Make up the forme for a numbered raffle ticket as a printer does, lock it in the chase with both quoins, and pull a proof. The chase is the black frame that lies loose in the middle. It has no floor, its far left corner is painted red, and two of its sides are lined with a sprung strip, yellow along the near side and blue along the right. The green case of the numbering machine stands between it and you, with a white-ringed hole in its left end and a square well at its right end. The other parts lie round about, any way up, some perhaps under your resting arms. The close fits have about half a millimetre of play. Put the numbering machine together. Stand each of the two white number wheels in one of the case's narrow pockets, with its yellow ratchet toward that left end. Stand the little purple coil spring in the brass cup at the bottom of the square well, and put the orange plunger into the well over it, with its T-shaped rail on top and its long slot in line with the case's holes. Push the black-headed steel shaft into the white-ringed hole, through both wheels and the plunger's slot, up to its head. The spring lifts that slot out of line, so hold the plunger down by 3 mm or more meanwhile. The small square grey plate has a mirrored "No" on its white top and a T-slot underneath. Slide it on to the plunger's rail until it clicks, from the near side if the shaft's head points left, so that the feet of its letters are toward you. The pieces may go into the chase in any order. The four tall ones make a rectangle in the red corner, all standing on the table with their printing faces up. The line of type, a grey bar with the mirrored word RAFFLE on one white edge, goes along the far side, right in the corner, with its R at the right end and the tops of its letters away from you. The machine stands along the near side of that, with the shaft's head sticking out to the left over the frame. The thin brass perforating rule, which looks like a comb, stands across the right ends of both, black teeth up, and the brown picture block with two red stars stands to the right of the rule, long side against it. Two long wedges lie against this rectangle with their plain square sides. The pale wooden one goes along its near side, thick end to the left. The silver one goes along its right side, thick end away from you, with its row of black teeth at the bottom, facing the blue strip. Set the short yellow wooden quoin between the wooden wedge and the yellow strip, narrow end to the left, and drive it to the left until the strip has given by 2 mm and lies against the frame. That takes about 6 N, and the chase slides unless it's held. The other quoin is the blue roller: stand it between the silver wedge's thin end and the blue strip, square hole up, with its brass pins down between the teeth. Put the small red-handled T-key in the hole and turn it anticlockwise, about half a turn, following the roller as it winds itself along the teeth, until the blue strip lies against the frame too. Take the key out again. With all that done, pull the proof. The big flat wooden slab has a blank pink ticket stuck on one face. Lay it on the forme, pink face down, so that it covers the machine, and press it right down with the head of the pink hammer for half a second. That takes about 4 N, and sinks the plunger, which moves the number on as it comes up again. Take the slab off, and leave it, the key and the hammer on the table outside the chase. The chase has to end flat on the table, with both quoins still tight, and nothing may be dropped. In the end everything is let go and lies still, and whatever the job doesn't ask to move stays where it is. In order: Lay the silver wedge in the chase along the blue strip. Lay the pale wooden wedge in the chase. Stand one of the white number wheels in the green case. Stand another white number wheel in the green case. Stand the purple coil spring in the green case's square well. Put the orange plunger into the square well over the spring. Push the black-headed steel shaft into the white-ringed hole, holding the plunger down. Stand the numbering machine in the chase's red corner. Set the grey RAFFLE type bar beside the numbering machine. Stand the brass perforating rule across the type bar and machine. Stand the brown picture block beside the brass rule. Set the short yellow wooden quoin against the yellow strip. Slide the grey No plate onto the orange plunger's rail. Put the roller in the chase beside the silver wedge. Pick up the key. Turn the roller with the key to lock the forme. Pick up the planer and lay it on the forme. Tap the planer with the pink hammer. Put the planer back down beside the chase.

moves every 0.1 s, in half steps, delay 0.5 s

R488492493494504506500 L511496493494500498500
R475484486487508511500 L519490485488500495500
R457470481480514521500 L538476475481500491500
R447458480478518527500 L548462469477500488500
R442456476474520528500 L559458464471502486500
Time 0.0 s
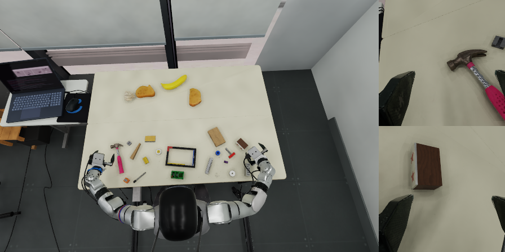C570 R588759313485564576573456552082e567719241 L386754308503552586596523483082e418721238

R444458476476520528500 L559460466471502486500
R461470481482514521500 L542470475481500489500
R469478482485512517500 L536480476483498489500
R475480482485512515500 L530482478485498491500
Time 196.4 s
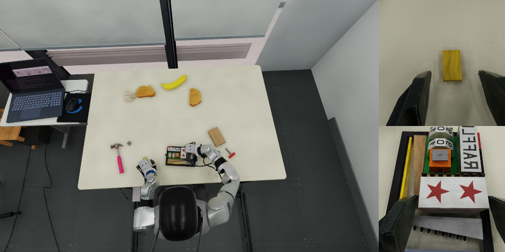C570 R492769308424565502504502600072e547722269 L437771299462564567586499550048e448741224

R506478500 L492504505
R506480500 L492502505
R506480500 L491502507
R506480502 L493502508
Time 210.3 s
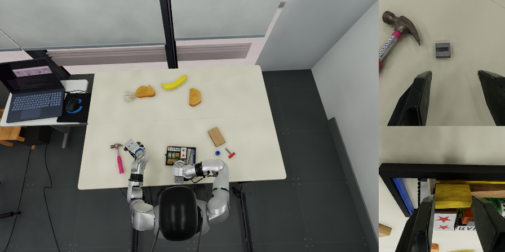C570 R489769294504594534400502507035e532714280 L418765320447566554569497572047e436733250

L494502496
L494502496
R500498504 L494500496
L494500496
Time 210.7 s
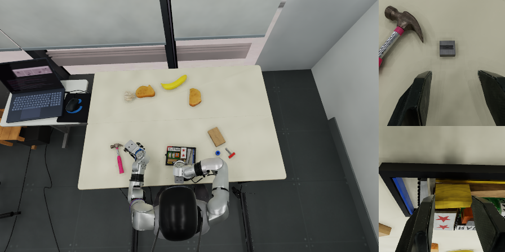C570 R489769294504594534400502507035e531712281 L417768319446565553568497574047e437734250

L494500498
L496498500
hold
hold
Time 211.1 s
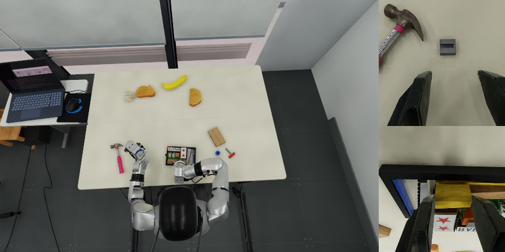C570 R489769294504594534400502507035e531712281 L417768319446566552568498574047e437734250

hold
R498500498500500502490
R494502496500500504490
R496504496
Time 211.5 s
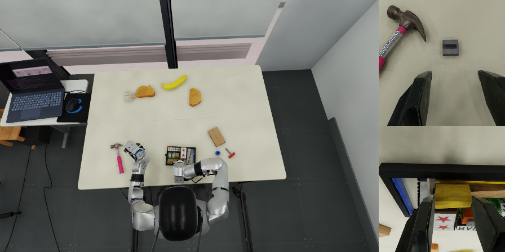C570 R489769294504594534400502507035e531711281 L417768319444565552568499574047e437734250

R498508496
R500508500
R502506504e494490506
R502504506e494486506
R504504506
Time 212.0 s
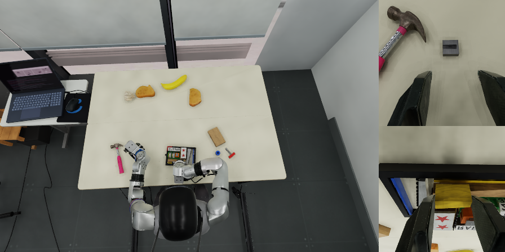C570 R488769294503594534400501507035e531711281 L417768319444565552568499573047e437734250

R504504504
R502502506
R502500506
R502500506
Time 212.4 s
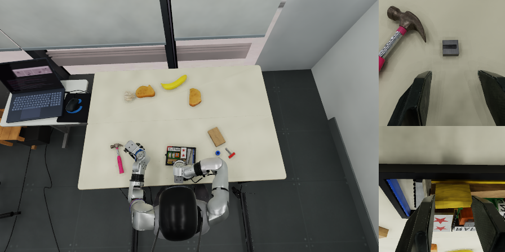C570 R488769295502594535400500506035e530711281 L417768319444565552568499573047e437734250

R502498504
R502498504
R502498504
R502498504
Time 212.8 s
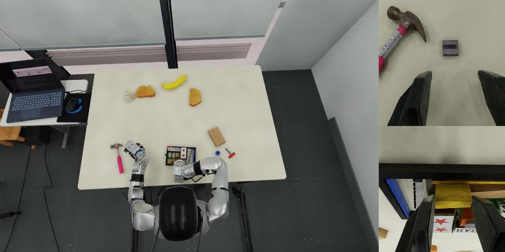C570 R488770295503594534400500506035e530710281 L417768319444565552568499573047e437734250

R502498504
R502498504
R500506502
R500512502
R500512500
R500516498
R500518498
R500516498
R496514498
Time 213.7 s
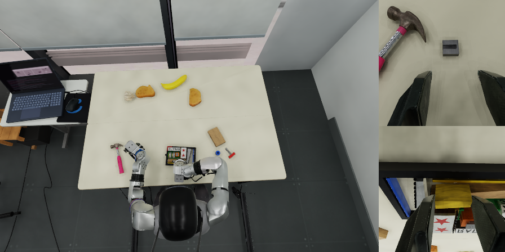C570 R488771296503594533400500507035e530710281 L417768319444565552568499573047e437734250

R490512497
R490510497
R488506497
R486506497
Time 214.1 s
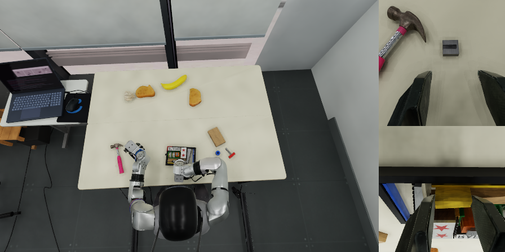C570 R488773296503594533400500507035e529711281 L417768319444565552568499573047e437734250

R484504497
R500500500500500500490
R500500500
hold
